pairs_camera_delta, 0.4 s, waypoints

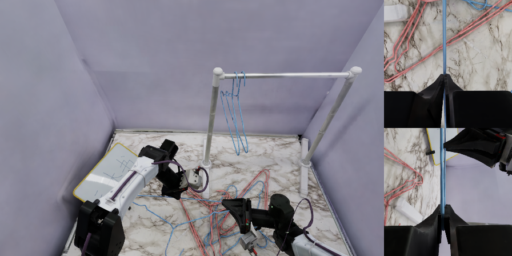R 124 285 732, -98 -3 21, -10 -81 -57, 7. L -50 266 769, 55 69 47, -15 63 -76, 3. Camera 896, 1 -69 -72

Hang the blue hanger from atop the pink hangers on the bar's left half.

R: position x=+0 y=+0 z=+0 rotation rx=+0.1 ry=-0.4 rz=-0.2 grip=-7 | L: position x=+0 y=-1 z=+0 rotation rx=+0.3 ry=-0.4 rz=+0.0 grip=+26
